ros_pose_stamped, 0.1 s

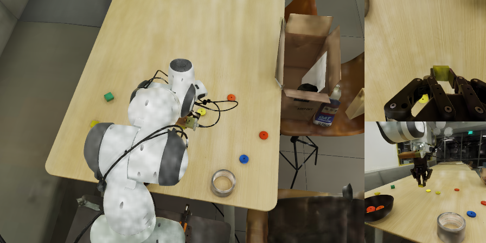R 492 -9 104, -2 -1 -100, 12 99 -2, 30. Camera -206 -173 1297, 51 12 -85, 23 -97 0
pose: {position: {x: 0.4917, y: -0.0090, z: 0.1039}, orientation: {x: -0.061, y: -0.998, z: 0.008, w: 0.010}}
gripper: {position: 0.0302}

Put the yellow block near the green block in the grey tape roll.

pose: {position: {x: 0.4280, y: -0.0746, z: 0.1122}, orientation: {x: -0.155, y: -0.988, z: -0.001, w: 0.000}}
gripper: {position: 0.0004}
